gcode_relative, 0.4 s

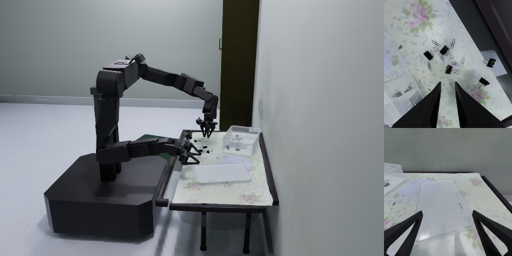R 438 -217 105, 93 1 -37, 2 -100 1, 99. L 449 167 76, -9 -23 -97, -82 56 -6, 27. Camera 598 -1754 828, -12 93 -34, 99 12 0

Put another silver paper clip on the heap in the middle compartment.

T2 G91 G1 X-27.7 Y-8.6 Z-17.8 A-0.8 B2.9 C-4.7 S27.6
